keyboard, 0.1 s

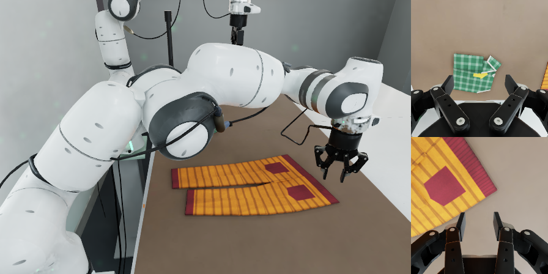R 382 489 624, 1 100 0, 94 -1 -33, 44. L 135 253 1225, -4 100 -1, 8 -1 -100, 88. Camera 595, 0 49 87, 100 0 0

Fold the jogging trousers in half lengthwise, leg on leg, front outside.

R> a5 r14 w8 e1
